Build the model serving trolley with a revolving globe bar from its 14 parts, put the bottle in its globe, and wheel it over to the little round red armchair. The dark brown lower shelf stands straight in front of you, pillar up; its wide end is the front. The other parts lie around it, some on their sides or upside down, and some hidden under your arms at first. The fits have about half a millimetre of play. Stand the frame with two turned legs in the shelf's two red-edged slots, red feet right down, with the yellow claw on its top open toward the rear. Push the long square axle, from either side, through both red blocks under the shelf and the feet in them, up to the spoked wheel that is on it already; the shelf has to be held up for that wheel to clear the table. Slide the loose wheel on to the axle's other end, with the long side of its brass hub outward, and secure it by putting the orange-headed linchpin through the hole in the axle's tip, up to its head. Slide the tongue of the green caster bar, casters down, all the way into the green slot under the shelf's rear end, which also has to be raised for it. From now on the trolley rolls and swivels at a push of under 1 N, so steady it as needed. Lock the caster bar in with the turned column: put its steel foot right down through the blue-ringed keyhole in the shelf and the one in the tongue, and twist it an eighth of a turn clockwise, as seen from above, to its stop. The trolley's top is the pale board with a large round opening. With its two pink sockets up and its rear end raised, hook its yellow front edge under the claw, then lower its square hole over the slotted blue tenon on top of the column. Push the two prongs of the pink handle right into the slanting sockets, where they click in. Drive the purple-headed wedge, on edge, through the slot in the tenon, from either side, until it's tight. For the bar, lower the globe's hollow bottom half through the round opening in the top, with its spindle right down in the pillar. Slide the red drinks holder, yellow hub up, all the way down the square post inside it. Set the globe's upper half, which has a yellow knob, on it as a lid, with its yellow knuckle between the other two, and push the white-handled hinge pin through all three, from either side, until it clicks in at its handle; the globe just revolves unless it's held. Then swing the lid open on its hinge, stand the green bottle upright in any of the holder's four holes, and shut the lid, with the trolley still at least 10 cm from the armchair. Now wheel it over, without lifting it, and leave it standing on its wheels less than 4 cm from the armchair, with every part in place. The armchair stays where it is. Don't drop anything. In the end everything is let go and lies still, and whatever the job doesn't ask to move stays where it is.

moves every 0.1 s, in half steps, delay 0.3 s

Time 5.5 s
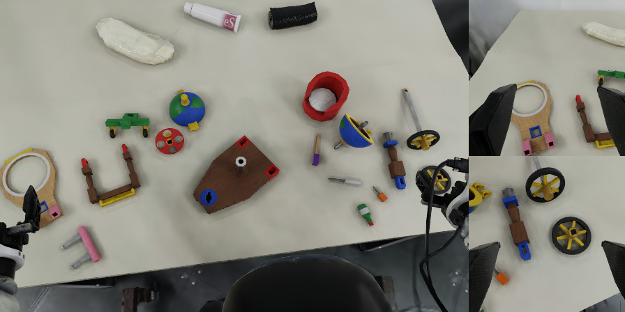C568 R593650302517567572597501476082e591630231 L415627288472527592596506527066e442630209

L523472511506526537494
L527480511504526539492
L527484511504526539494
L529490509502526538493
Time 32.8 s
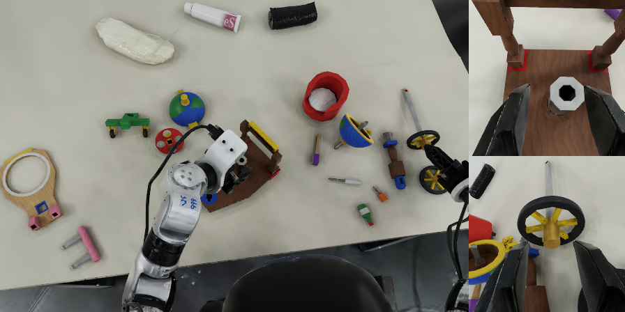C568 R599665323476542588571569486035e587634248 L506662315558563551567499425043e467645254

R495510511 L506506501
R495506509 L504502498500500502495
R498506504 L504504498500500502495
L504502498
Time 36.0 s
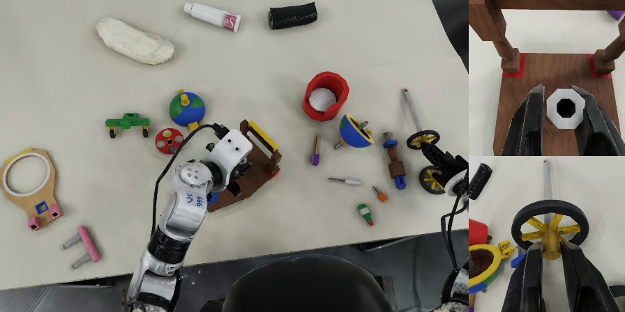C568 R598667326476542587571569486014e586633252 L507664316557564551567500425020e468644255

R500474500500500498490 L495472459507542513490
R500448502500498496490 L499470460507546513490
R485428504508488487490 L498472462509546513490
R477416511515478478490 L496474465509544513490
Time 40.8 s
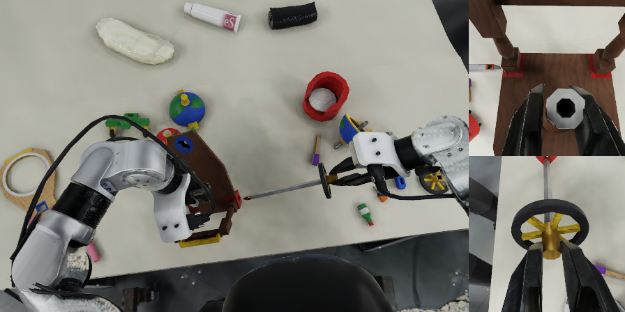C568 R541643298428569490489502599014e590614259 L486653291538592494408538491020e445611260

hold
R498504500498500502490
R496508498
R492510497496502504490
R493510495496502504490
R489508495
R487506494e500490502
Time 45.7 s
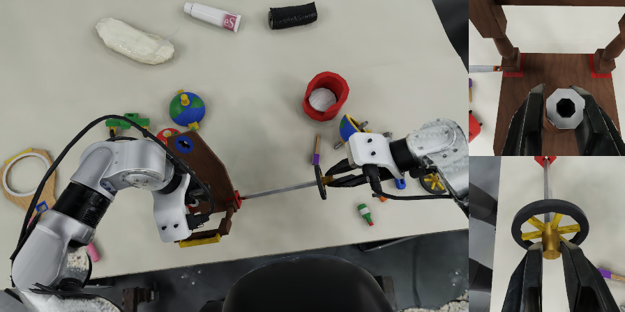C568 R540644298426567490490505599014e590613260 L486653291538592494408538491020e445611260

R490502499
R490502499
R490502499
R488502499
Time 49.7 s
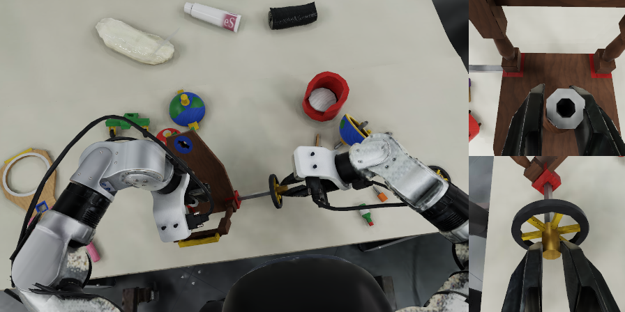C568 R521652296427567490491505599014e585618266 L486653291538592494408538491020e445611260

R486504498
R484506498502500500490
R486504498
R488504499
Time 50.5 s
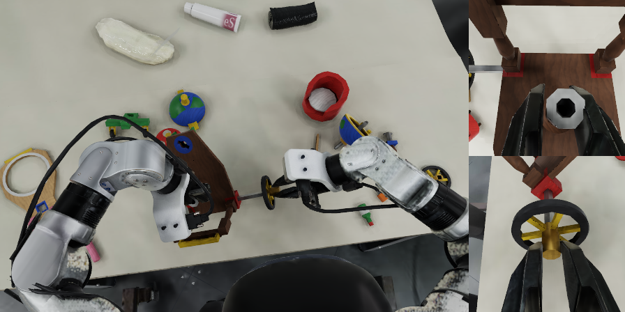C568 R518653295427568491491504599014e583620268 L486653291538592494408538491020e445611260

R486504498
R486504496
R486506498
R486504498
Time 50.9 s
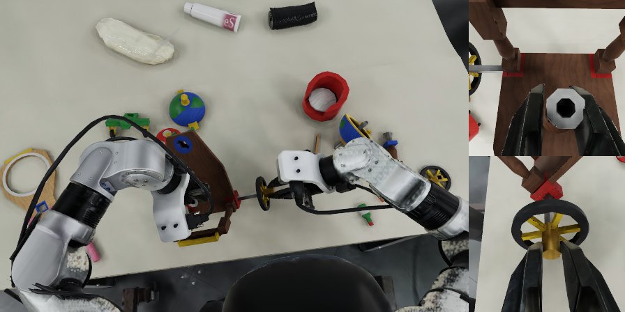C568 R515654295427568491491504599014e581621269 L485653291538592494408537491020e445611260

R486504498
R486506498
R488504499
R486504498
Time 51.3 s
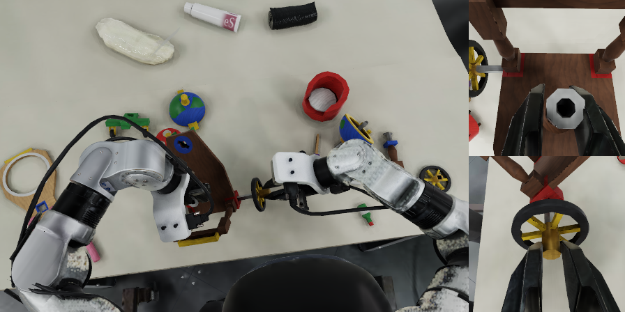C568 R514655295427568491491503600014e580621270 L485653291538592494408538491020e445611260

R484506498
R486506498
R488506499
R486506498
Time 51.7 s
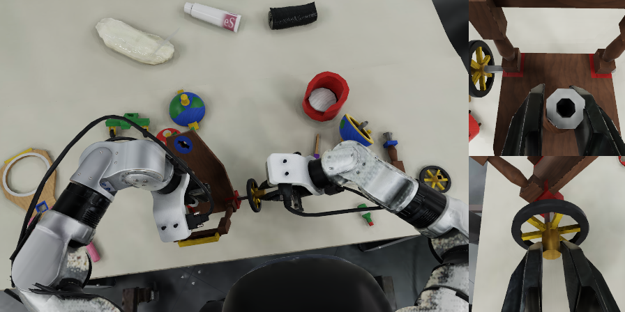C568 R511656295427568491491503600014e579622270 L486653291538592494408538491020e445611260

R486504498
R486506498
R486506498
R488506499
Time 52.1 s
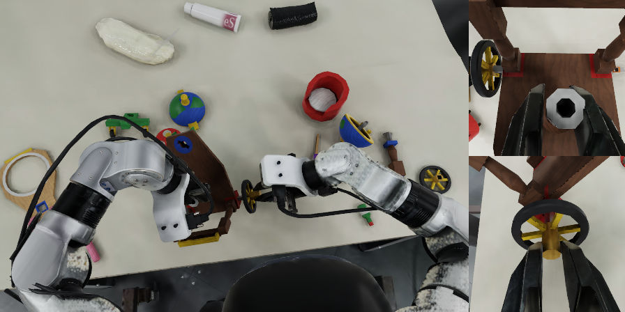C568 R509656294427568491491503600014e578623271 L486653291538592494408538491020e445611260

R488504499
R486504498
R486506498
R486506498
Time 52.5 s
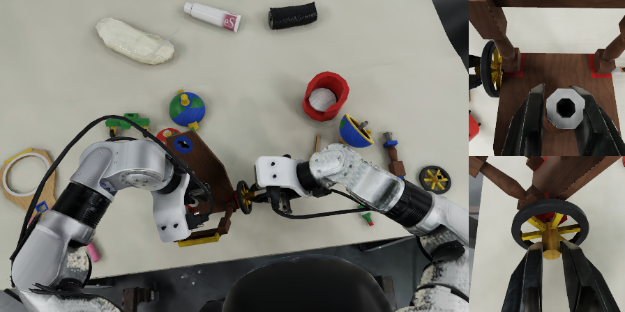C568 R507657294427568491491503600014e576624272 L486653291538592494408538491020e445611260

R490504499
R494502497
R494502497
R494502497
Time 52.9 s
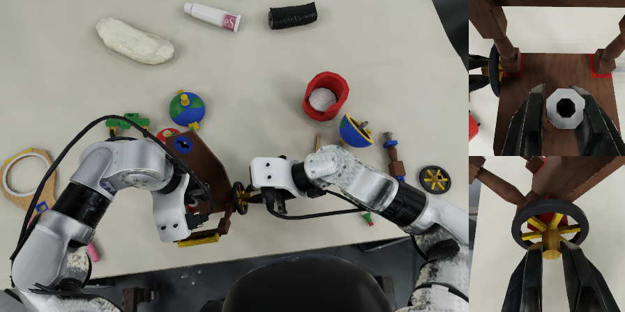C568 R505658294427568491491503600014e575625273 L485653291538592494408537491020e445611260

R496502498
R496500498 L504498500
R496500498
hold
hold
L504498500
L504498500
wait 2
R506498501
R512494501
R510494501500500500524
R506496501500500500524
R504496500500502500518 L492502499
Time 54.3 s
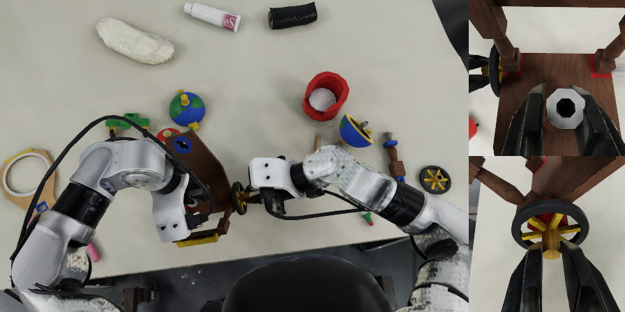C568 R505658294427568491491503599014e574625273 L485654291537593494408537491020e445611260

R504498500 L488504501
R504498502 L490504501
R505498505 L490504501
R505498505 L492502501
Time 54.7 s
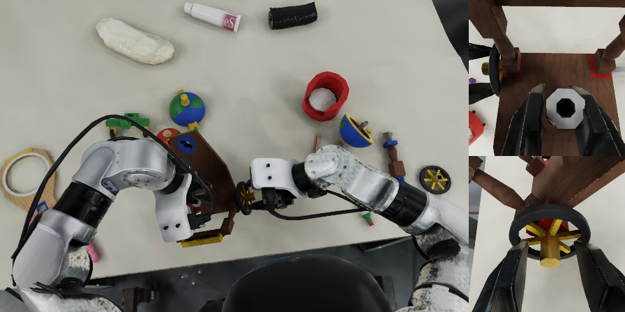C568 R506658294427568490489503599037e575625273 L487653291540591494409539491020e446611260

R518478504 L496502502
R530458505
R550458506497512508500
R562468507496526516500
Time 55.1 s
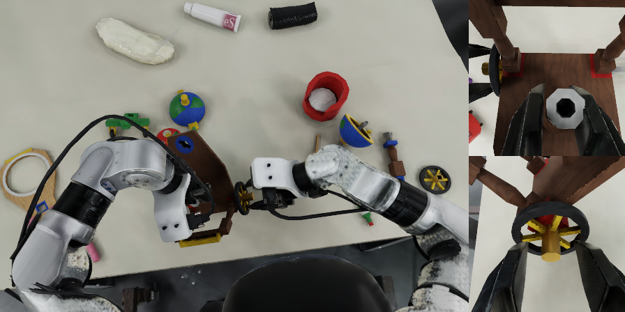C568 R506657294427568491490503599037e576624272 L486653291539592494408538491020e446611260

R567486510498536518496
R559490515504538517500
R558494517506540515495
R562498519509542513500
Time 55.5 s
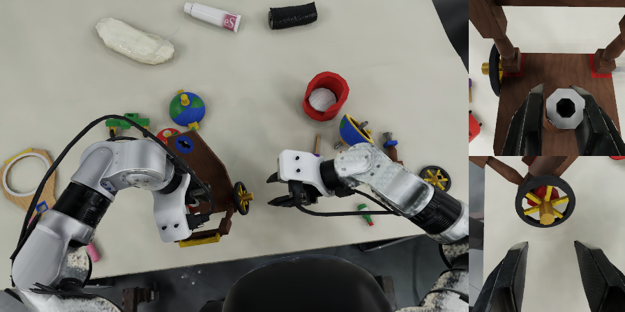C568 R515653295425566495499506600037e582622268 L486653291538592494408538491020e446611260

R564498522509542509500
R564496524511542507500
R568496524511544505495
R570496522510544503495
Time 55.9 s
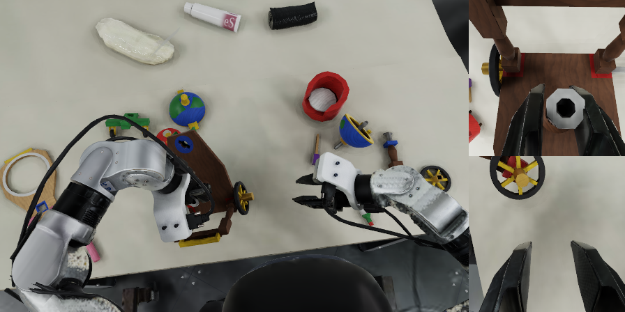C568 R529655297423561518528507596031e591620253 L486653291538592494408538491020e446611260

R574494525512544501500
R576494525512544501500e506496448
R578494525512544501500e502502450
R582494526512544499500
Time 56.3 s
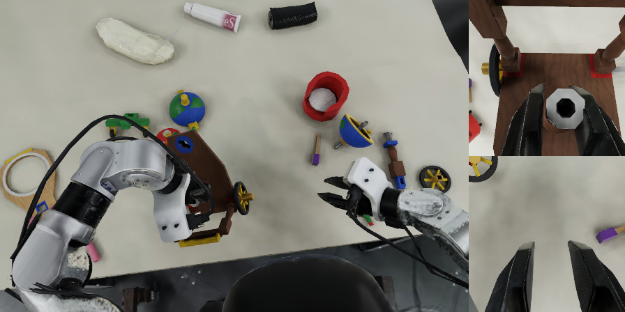C568 R542658299430559541554505584027e595617242 L486653291538592494408538491020e446611260

R556494519508528497500
R559498515506528499500
R569504512504534500500
R560506507504530500500
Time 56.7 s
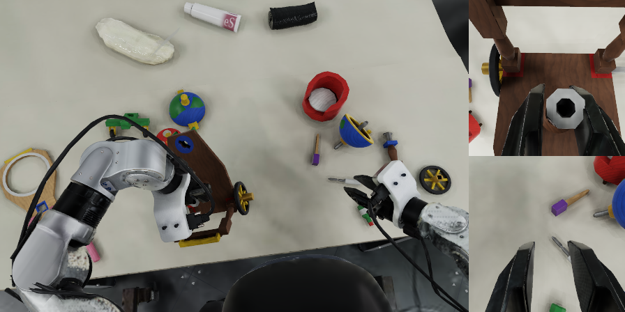C568 R555658302443557560574502568027e596617233 L486653291538592494408538491020e446611260

R562502507504530498500
R572506506504534498500
R562508503502528500500
R564508501504530500500
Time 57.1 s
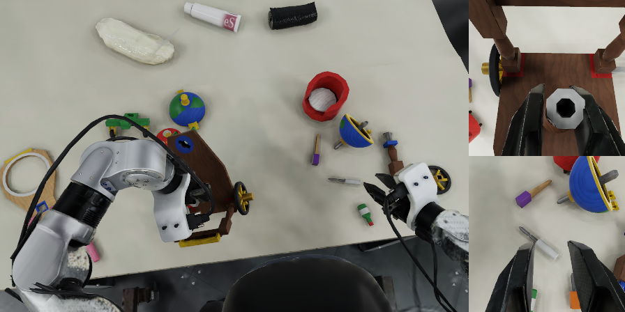C568 R565659303455555570584500554027e595618229 L486653291538592494408538491020e446611260

R575510497502534498500
R565510495502530498500
R567510496502530498500
R575516493502536500500
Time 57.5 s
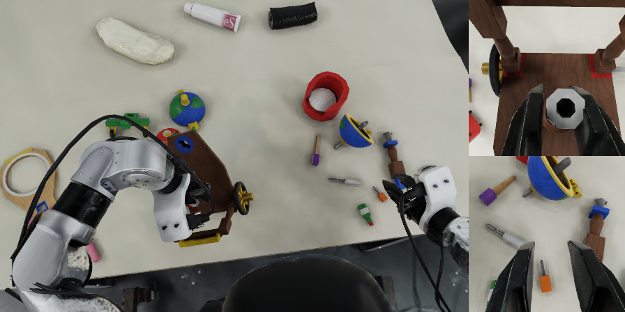C568 R576660304469553579593499537027e594619225 L486653291538592494408538491020e446611260

R566516490500530500500
R562518487500528500500
R560518487500528500500
R560520485500528500500
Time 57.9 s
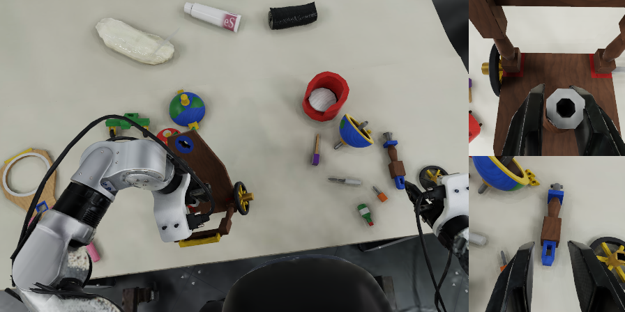C568 R587661304484552584598499519027e593621222 L486653291538592494408538491020e446611260

R546514489500520500500
R537514494500516500500
R530516499498514500500
R526520499498512500500
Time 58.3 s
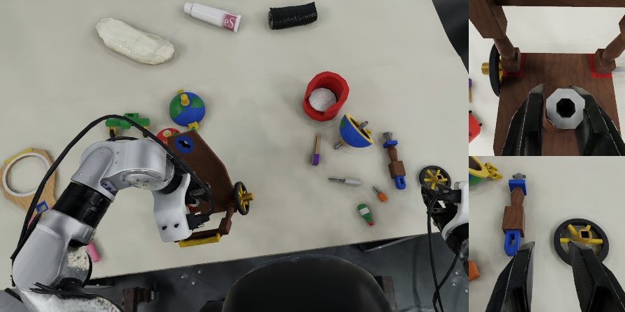C568 R596664302497551586600500503027e592623220 L486653291538592494408538491020e446611260

R521524494496508502500
R519524492496508500500
R517520494496508500500
R517520494496508500500
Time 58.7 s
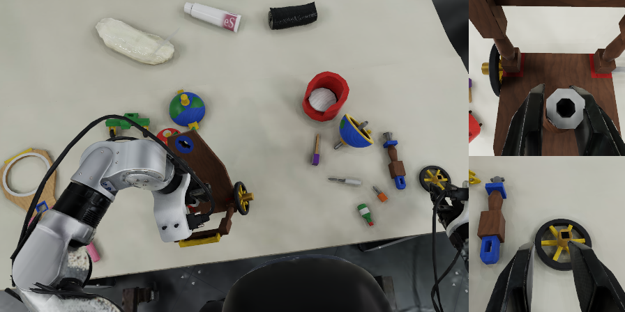C568 R601665304504549587600500496027e591625221 L486653291538592494408538491020e446611260

R517520494496508500500
R513516491496504498500
R507512491
R505510493
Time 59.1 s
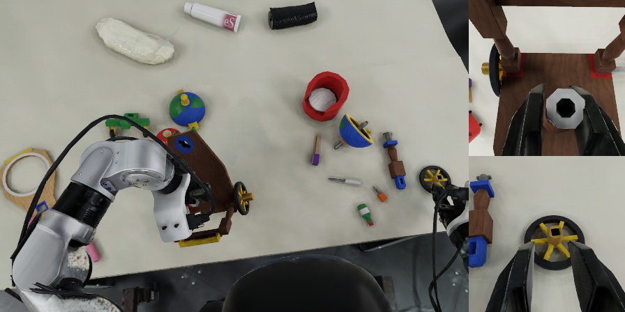C568 R603667304507550587600502491027e591627222 L486653291538592494408538491020e446611260

R503510492
R503510492
R501508492
R501506494
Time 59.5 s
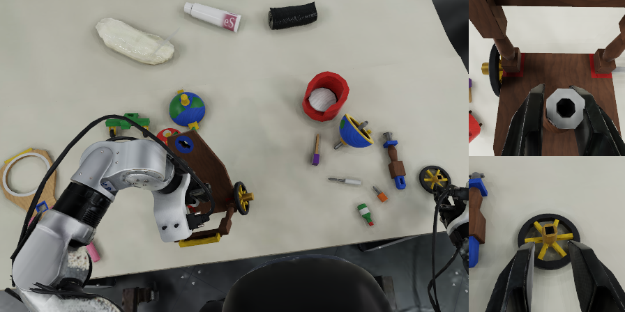C568 R604668304509550586599501489027e591627222 L486653291538592494408538491020e446611260

R501504494
hold
hold
hold
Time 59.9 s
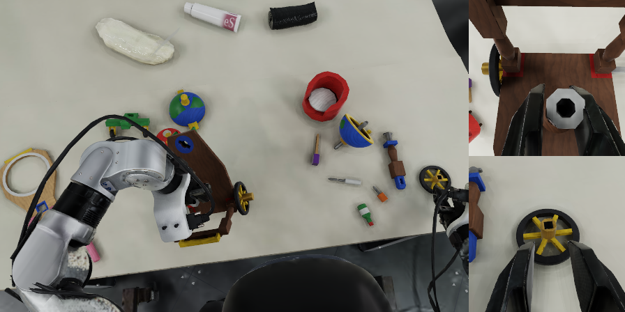C568 R604669303509551586599501490027e591627222 L486653291538592494408538491020e446611260

hold
R501502512
R499506522
R503510523500498500500
R504514515
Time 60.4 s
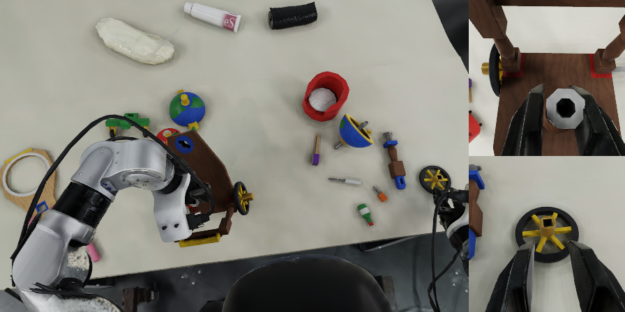C568 R604669303509551586599500490027e591627222 L486653291538592494408538491020e446611260

R505512511
R505508513
R505510513
R503510512
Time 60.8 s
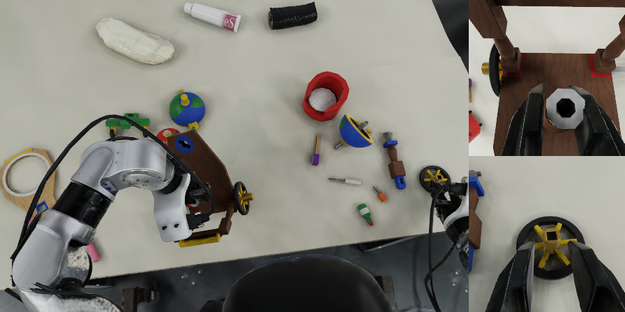C568 R604670307508550586600501491027e591629226 L486653291538592494408538491020e446611260

R503510510
R502508504
R502504500
hold
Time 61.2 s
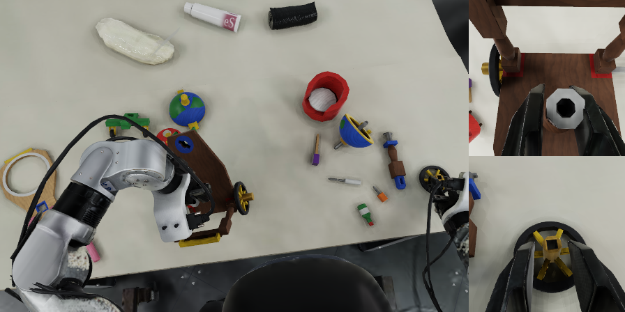C568 R604671310508550586600500491027e590630228 L486653291538592494408538491020e446611260

hold
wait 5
R500500502500500500474
R500500502500500500474
R500500500500500500487
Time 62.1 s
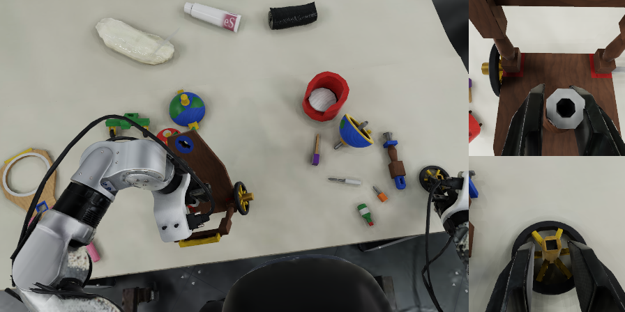C568 R605672310508550586600500491027e590630229 L486653291538592494408538491020e446611260

R500500500500500500487
R500500500500500500487
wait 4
R496474504500498500490 L502488504496484496490
R493448505502496500490 L505476511495470493490
R476430517508486497490 L509470511493464491490
R462424532515476494490 L511472507493466491490
